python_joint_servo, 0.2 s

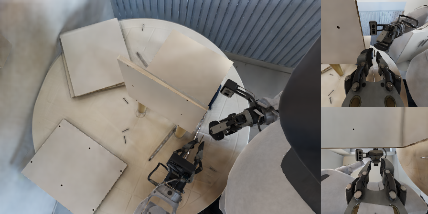R joints -130 -62 82 -122 11 -20 40, 197 -43 240, 47 88 -1, 0 -1 -100, 27. L joints 71 -33 -19 -111 69 -15 31, 204 11 238, 18 -98 -1, -98 -18 0, 8. Camera 216 163 1075, 17 -18 -97, -74 -67 0
right.servo_j([-2.269, -1.082, 1.432, -2.130, 0.189, -0.351, 0.690])
right.gripper.move(0.027)
left.servo_j([1.235, -0.572, -0.338, -1.943, 1.209, -0.256, 0.547])
left.gripper.move(0.008)

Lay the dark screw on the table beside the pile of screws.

right.servo_j([-2.237, -1.144, 1.373, -2.129, 0.120, -0.319, 0.642])
right.gripper.move(0.028)
left.servo_j([1.233, -0.584, -0.338, -1.952, 1.206, -0.250, 0.533])
left.gripper.move(0.000)
